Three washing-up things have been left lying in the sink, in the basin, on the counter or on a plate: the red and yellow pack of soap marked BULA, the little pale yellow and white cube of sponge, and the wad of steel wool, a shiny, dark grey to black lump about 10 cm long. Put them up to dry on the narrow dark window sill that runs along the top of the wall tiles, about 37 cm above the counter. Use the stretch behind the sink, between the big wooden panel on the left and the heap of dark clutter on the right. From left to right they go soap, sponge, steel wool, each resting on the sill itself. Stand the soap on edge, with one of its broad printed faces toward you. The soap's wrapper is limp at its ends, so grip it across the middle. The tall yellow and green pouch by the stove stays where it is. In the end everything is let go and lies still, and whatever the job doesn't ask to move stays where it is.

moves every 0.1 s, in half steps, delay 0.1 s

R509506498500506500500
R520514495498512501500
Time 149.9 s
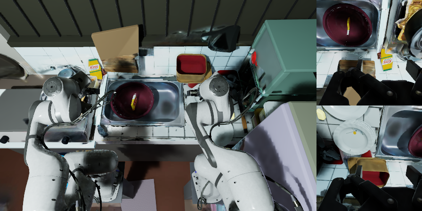C562 R553720385502588547400503498088e571672236 L406715387500587550400498503089e417675236

R547530489495528503500
R573546484493540504500
R607566477489558503500
R627580471487572502500
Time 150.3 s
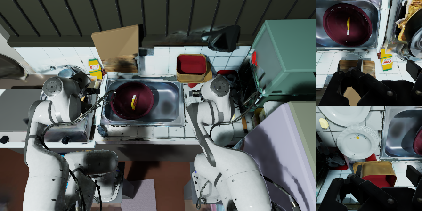C562 R560726384505590543401500513088e566672237 L406715387500587550400498503089e417675236

R636594476487582500500
R637604482490586497500
R630614499493588494500
R621620513496588493500
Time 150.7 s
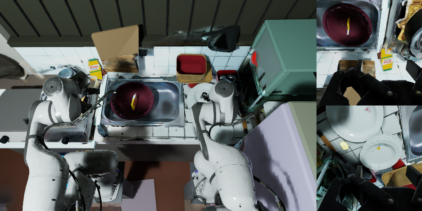C562 R579741381520592533415499553088e553669242 L406715387500587550400498503089e417675236

R613628527498588491494
R606634537501586490494
R595634545501582490494
R585634550501578490500
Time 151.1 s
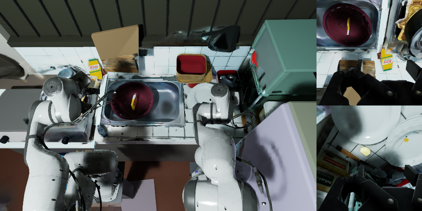C562 R596760383538590522446502584082e541660263 L406715387500587550400498503089e417675236

R570622552502570494500
R558610557503564497500
R550594556504556499500
R544584555506550500500
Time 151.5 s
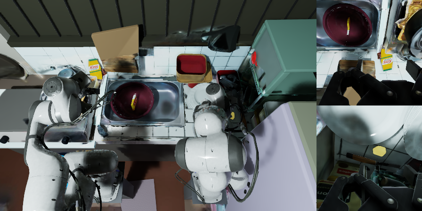C562 R607777387548587507478504598080e539653294 L406715387500587550400498503089e417675236

R542572550506542500495
R539564545506536500495
R541558539506530500500
R544554536504528499500
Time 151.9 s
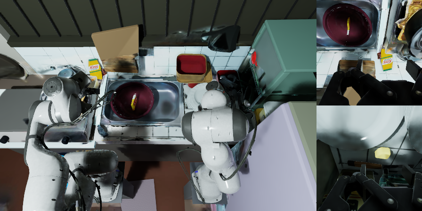C562 R612789391550587499498502600075e545653315 L406715387500587550400498503089e417675236

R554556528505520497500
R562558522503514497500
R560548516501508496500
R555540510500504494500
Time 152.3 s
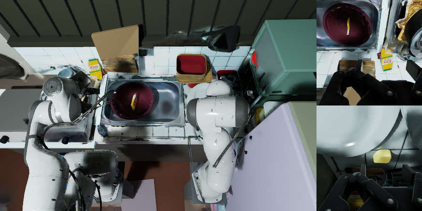C562 R619798393548588496508501600075e550656327 L406715387500587550400498503089e417675236

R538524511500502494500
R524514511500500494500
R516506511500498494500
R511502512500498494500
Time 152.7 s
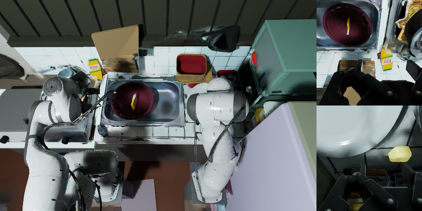C562 R622801393548587496508500600075e551658332 L406715387500587550400498503089e417675236

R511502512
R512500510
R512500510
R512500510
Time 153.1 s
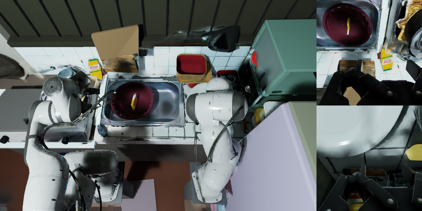C562 R622801393549587496508500600075e550658333 L406715387500587550400498503089e417675236

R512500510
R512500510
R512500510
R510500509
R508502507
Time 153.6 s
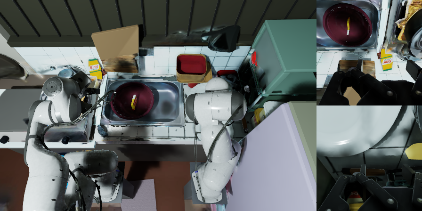C562 R623801394550587496508500600075e549659333 L406715387500587550400498503089e417675236

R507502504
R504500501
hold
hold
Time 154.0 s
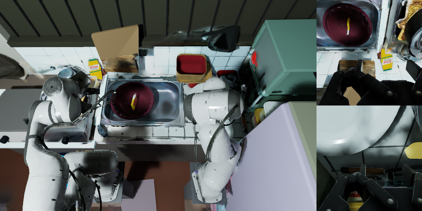C562 R624801394551586496508500600075e548660335 L406715387500587550400498503089e417675236

hold
R499498512503502505500
R498496522506502508500
R492492550511504518494
R485488573517504526494
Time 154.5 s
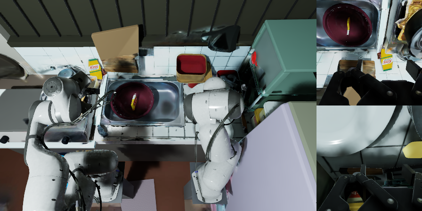C562 R624801397549587497509498600073e550660335 L406715387500587550400498503089e417675236

R479484592524506532492
R476476601527506537500
R478476583522504531500
R481474563517502526500
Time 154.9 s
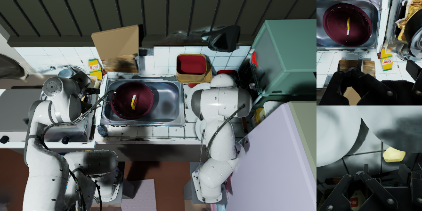C562 R621800410537593506513489598065e557659337 L406715387500587550400498503089e417675236

R485478537512500516500
R486484519507500510500
R489488509504500507500
R490490505
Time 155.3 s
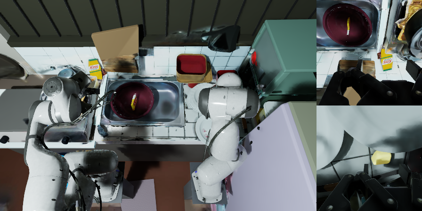C562 R621799414532594509515486598065e562658337 L406715387500587550400498503089e417675236

R493488504
R494486505
R494486505
R494486505
R494486505
R495488503
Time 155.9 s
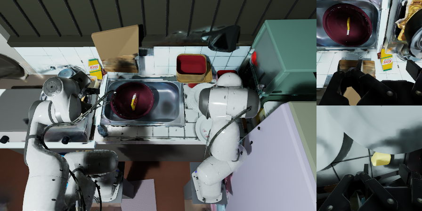C562 R620799415531595510515485598065e563658337 L406715387500587550400498503089e417675236

R496492501
R497496497
R497500495
R495502494
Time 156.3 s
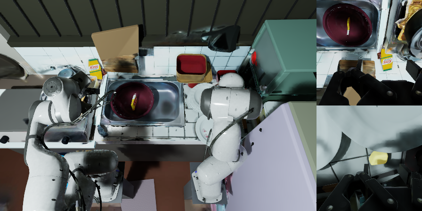C562 R620797416530595511515484598065e564657336 L406715387500587550400498503089e417675236

R495504494
R495504494
R498504493
R498502493
R498502493
R498502493
R498502493
R502514494
R506526495
R511540497
R516550501499498498500
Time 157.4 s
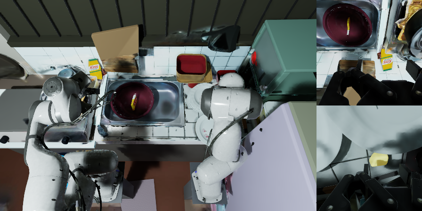C562 R619799415528595510515485598065e564658337 L406715387500587550400498503089e417675236

R524556505
R524560509500498494500e479546565
R526560512500498494500e478548567
R525558516500498494500
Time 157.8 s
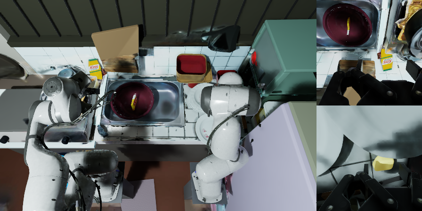C562 R621806414527596511515485598065e564661342 L406715387500587550400498503089e417675236

R525552516500496494500
R525548516500498494500
R525538514500498494500e487538544
R521532514e484536539
